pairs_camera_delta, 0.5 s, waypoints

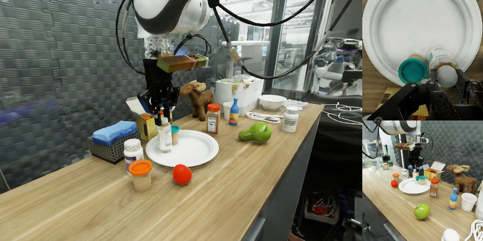R -53 -2 537, 4 93 37, -67 30 -67, 27. Camera 298, -3 -93 -37

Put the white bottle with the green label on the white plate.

position x=-3 y=+0 z=+0 rotation rx=+0.0 ry=+0.1 rz=+0.8 grip=-27
